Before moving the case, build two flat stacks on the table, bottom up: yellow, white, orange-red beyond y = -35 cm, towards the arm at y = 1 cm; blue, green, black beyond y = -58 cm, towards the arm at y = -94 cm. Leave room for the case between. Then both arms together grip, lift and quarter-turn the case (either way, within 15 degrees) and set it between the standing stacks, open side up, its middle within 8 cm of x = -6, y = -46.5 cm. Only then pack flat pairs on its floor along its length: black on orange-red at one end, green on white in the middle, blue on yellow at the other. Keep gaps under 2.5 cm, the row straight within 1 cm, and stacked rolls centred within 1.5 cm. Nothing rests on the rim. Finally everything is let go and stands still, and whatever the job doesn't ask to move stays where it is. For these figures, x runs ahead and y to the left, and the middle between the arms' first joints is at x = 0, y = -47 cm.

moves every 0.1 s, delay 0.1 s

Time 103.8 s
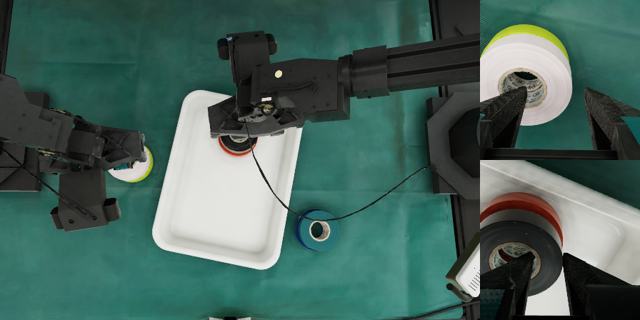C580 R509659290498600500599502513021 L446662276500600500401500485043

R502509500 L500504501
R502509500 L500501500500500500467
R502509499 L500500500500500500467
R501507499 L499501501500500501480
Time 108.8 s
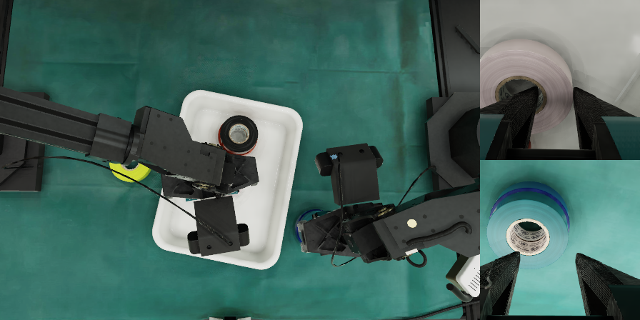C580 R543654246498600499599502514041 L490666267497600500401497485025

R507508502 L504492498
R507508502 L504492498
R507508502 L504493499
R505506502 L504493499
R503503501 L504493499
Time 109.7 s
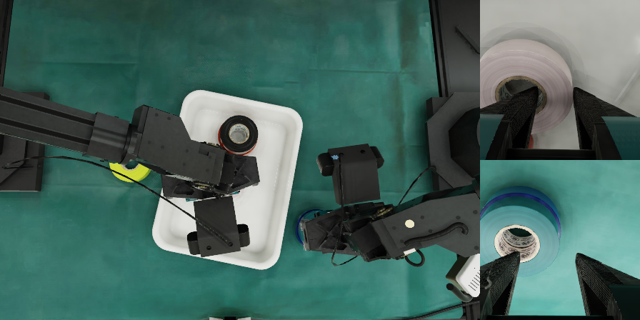C580 R545656247500600500599500514041 L491665267499600500401499485025

hold
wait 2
R499512499499500500500 L501507503
R498525499 L502513505
R498521500 L501513506
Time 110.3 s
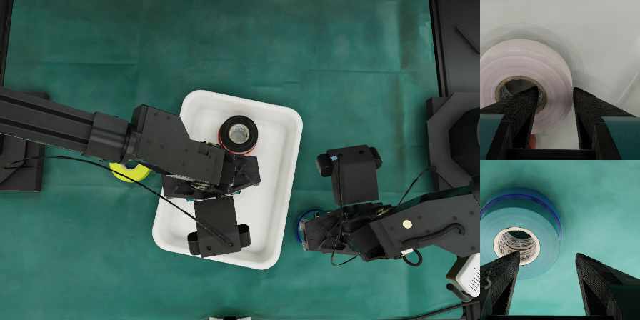C580 R545660246500600500599500514041 L492664267501600500401501485025

R499510500 L499513505
R499502501 L497511505
L496511505
L497510505
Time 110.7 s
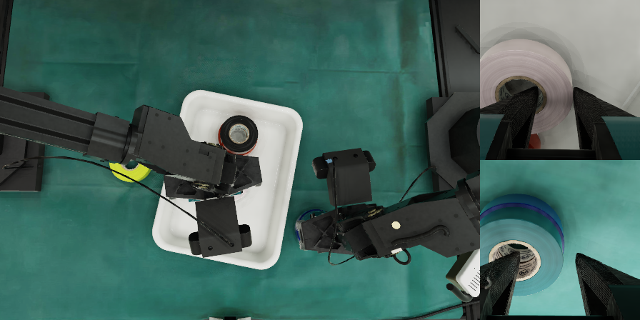C580 R544662246500600500599500514041 L492665267502600500401501485025

L496511505
R500500500500500500468 L497508504501500501514
R500500501500500500468 L498505503501500501514
R500500501500500500481 L497504501501500501510
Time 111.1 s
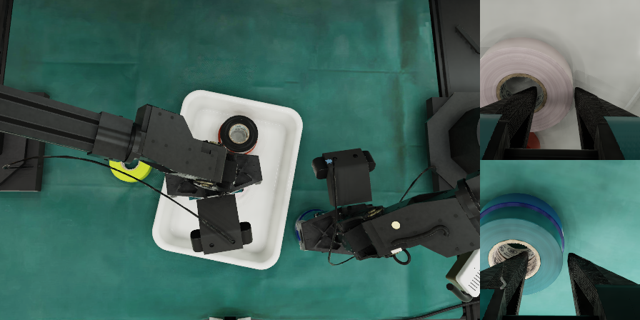C580 R544662246500600500599500514021 L492667268501600500401501485037

R500500501500500499489 L496504501
R500500501500500499489 L497502501
R500500500500500500489
R497486499499500502490 L503482499499500498500
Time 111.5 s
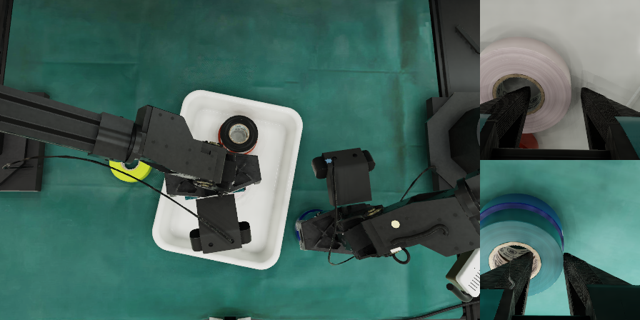C580 R545662246500600499599500514021 L492667268500600500401500485037

R494471497499500503490 L507465498499500496500
R481461505498500503490 L496451500499500495506
R469455511498500503490 L485444502499500495506
R462468518499501503490 L471461504
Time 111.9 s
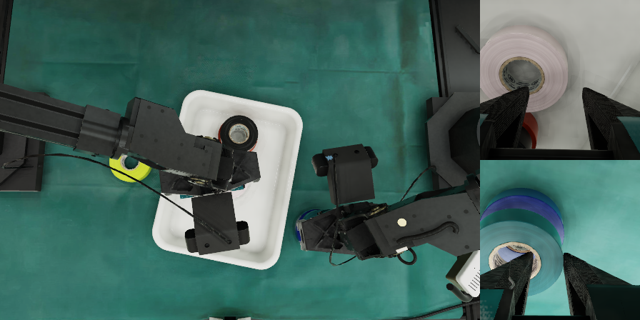C580 R541654248501600499599499515021 L490656268502600500401502485042

R462480519499501503490 L463481505500500499500
R463490519 L460493505
R472494514 L471495503500500500500
R471495514500501501490 L471498504
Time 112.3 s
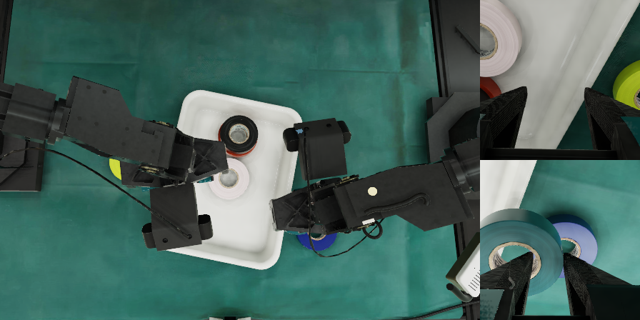C580 R530651256500600499599500514021 L477652271501600500401501485043

R469496515 L467500504500500500500
R465496517 L461501505
R471495515 L470501503
R470496515500500502490 L470502503500500500500
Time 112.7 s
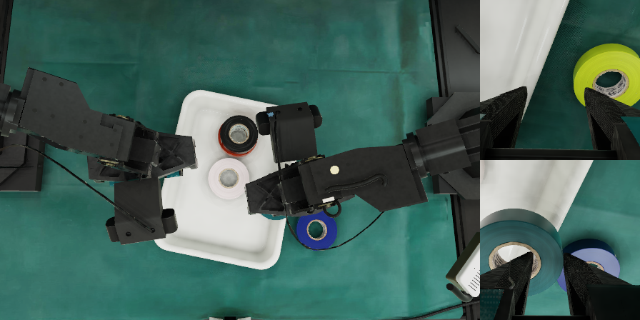C580 R522652262502600499599499514021 L464653273501600500401501485043

R467496515 L467504504
R468497515 L468504504
R470498515 L472505503
R473498512 L476507502
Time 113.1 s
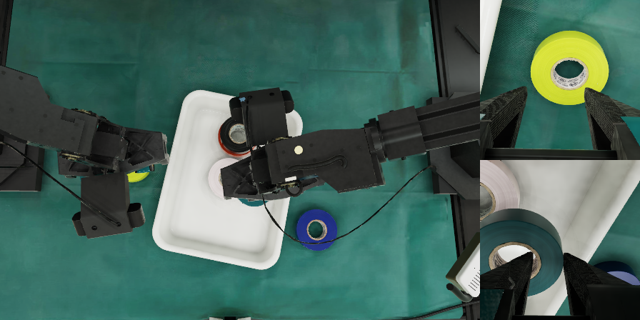C580 R513653267502600499599498514021 L454654275500600500401500485043

R476498509 L479508501
R482496506 L485506500
R486497504 L490508499
R488499503 L494509499
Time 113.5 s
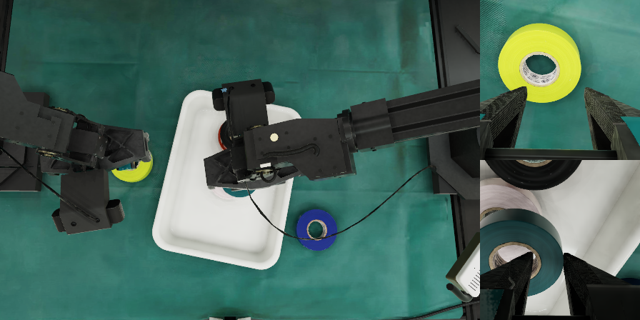C580 R508656270503600499599498514021 L448657275501600500401501484043

R489499502 L495510499
R488499501 L496509499
R489497501500500503490 L496509499
R490497500500500503490 L497510499
